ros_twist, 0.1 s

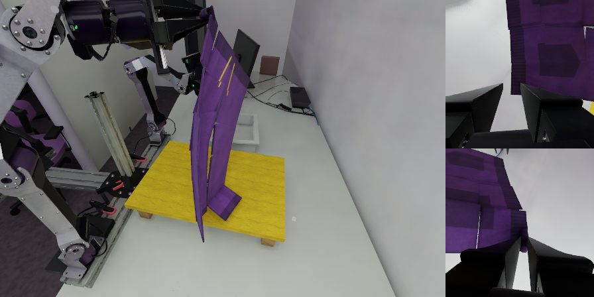R 353 -102 633, 92 40 2, -20 42 88, 12. L 407 113 454, 80 -50 33, -6 -61 -79, 33. Camera 436 -492 679, -10 76 -64, 99 13 0

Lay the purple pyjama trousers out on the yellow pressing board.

right_twist: {linear: {x: 0.000, y: 0.000, z: 0.000}, angular: {x: 0.00, y: 0.00, z: 0.00}}
right_gripper: {position: 0.000}
left_twist: {linear: {x: 0.036, y: -0.018, z: 0.003}, angular: {x: 0.00, y: 0.00, z: 0.00}}
left_gripper: {position: 0.034}
